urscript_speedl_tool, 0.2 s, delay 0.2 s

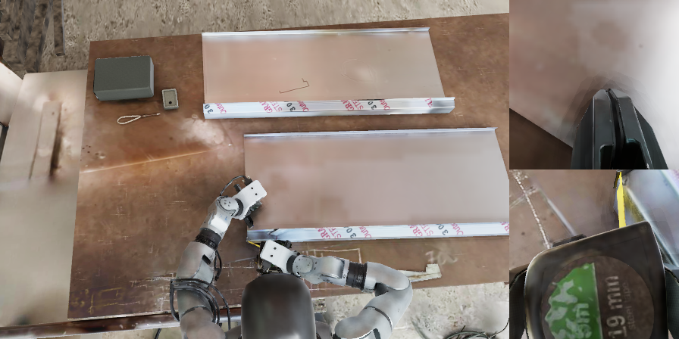R 36 1093 187, -63 72 29, 43 1 90, 72. L 16 1114 345, 59 74 33, 52 -4 -85, 0. Camera 1126, 0 93 38, 100 0 0

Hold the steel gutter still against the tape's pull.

speedl(in_tool([0.001, -0.001, 0.001, 0.00, 0.00, 0.00]), a=5) # right
rq_move(158) # right
speedl(in_tool([-0.001, 0.000, 0.001, 0.00, 0.00, 0.00]), a=5) # left
rq_move(255) # left
